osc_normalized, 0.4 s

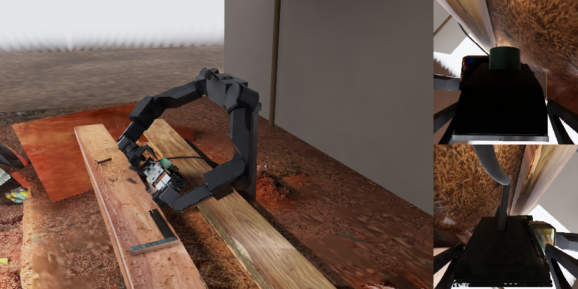R 497 -37 141, -54 69 -49, -72 -7 69, 98. L 464 212 128, -17 -94 -29, 72 8 -69, 97. Base. Camera 808 1736 898, -33 -88 -34, -94 35 0

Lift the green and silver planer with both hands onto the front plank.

[-0.042, 0.057, -0.042, -0.060, -0.002, 0.051, -0.98, -0.006, -0.040, -0.016, 0.017, -0.007, -0.006, -0.98, 0.000, 0.000, 0.000]
